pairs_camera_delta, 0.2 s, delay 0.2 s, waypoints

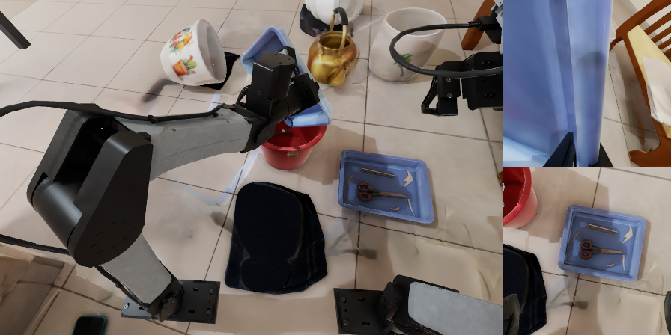R 319 -96 348, 12 7 99, 99 -1 -12, 98. L 143 -187 543, 66 -47 59, 60 -16 -79, 10. Camera 712, -9 -52 -85

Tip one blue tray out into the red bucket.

R: position x=+0 y=+0 z=+0 | L: position x=-23 y=+42 z=+5 rotation rx=+7.4 ry=+4.3 rz=-8.3 grip=-10
